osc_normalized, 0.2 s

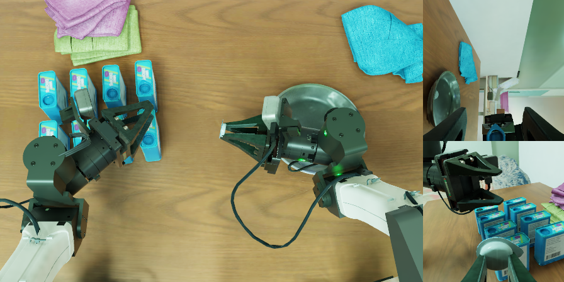R 291 -9 206, 18 98 -3, 98 -18 -9, 16. L 319 131 219, 70 -71 -7, -1 -11 99, 43. Camera 28 38 915, 33 -2 -94, 0 -100 2

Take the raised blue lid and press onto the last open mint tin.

[-0.005, -0.001, 0.003, -0.001, 0.000, 0.009, 1.00, -0.046, -0.154, 0.029, -0.054, -0.023, -0.148, 0.05]
